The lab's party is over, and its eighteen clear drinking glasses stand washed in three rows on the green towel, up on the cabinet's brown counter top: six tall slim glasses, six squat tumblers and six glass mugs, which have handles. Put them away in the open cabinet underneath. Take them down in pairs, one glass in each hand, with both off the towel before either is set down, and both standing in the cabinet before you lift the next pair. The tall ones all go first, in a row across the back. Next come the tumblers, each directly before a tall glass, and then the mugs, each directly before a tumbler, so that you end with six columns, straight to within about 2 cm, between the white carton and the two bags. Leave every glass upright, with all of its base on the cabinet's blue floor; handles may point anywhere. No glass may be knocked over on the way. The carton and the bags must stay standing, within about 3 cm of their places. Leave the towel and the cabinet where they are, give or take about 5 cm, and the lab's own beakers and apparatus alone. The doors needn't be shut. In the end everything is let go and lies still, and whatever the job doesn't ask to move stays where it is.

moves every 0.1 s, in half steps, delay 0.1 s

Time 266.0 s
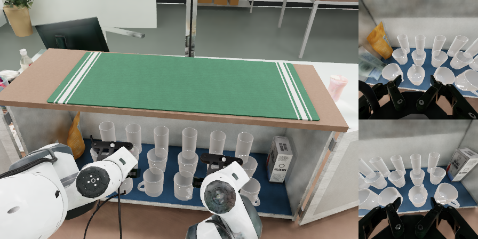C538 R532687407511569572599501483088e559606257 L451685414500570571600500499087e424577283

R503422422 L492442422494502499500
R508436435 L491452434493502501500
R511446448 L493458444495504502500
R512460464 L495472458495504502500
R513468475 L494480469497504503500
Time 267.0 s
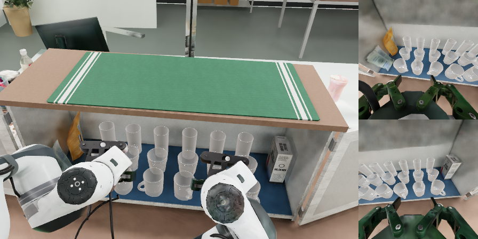C538 R529670390510569572599503483088e570602239 L450671398501572570600499500087e406570264

R514498504499500493500 L497500503
R510500502
R505500502
hold
hold
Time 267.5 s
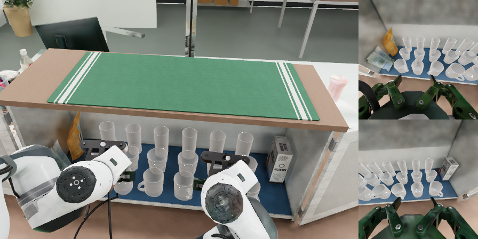C538 R531669391513568572599499483088e570602239 L450671398501572569600500499087e406570264

hold
hold
hold
hold
hold
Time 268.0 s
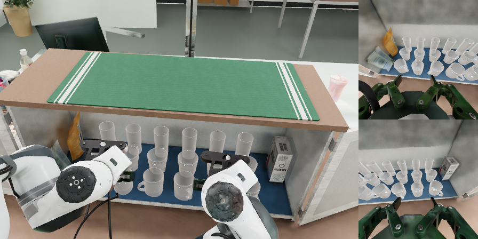C538 R531670390512569571599499483088e570601240 L450671398501572569600500499087e406570264

hold
hold
hold
hold
hold
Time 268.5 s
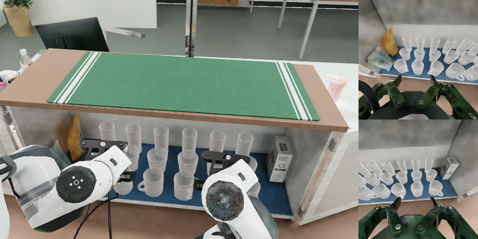C538 R531670390512569571599500483088e570601240 L450671398501572569600500499087e406570264

hold
hold
hold
hold
hold
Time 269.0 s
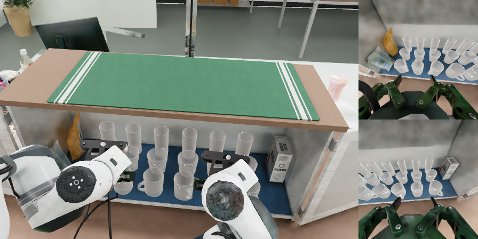C538 R531670391512569571599500483088e570601240 L450671398501572569600500499087e406570264

hold
hold
hold
hold
hold
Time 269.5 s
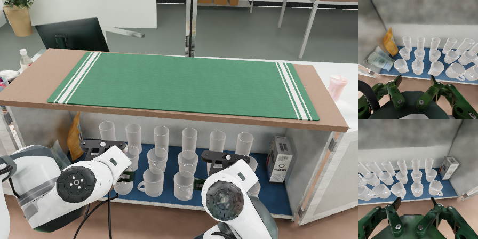C538 R531670390512569571599500483088e570601240 L450671398500572569600500499087e406570264

done
